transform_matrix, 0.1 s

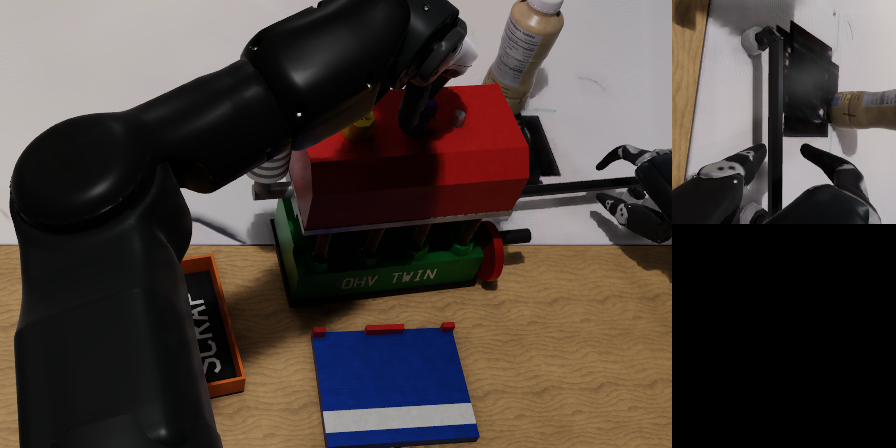R 612 -256 63, 60 44 -67, 70 12 71, 26, tips -1 92 171, -1 139 178, -14 100 120, -32 100 119, -50 103 119. L 545 13 220, 0 -1 -100, 84 -54 0, 22, tips -1 100 164, -4 141 174, 7 102 116, 26 106 115, 44 111 111. Camera 6 217 759, 60 -17 -78, -7 -98 16
right matrix: -0.389 0.696 0.604 0.612 0.891 0.119 0.437 -0.256 0.232 0.708 -0.666 0.063; gripper: 0.026; thumb: -0.001 0.092 0.171; index: -0.001 0.139 0.178; middle: -0.014 0.100 0.120; ring: -0.032 0.100 0.119; little: -0.050 0.103 0.119
left matrix: 0.538 0.843 -0.001 0.545 0.843 -0.538 -0.009 0.013 -0.008 0.004 -1.000 0.220; gripper: 0.022; thumb: -0.001 0.100 0.164; index: -0.004 0.141 0.174; middle: 0.007 0.102 0.116; ring: 0.026 0.106 0.115; little: 0.044 0.111 0.111

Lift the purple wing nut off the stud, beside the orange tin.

right gripper: 0.032; thumb: -0.001 0.093 0.171; index: -0.001 0.138 0.178
left matrix: 0.532 0.847 -0.001 0.549 0.847 -0.532 -0.009 0.012 -0.009 0.004 -1.000 0.224; gripper: 0.000
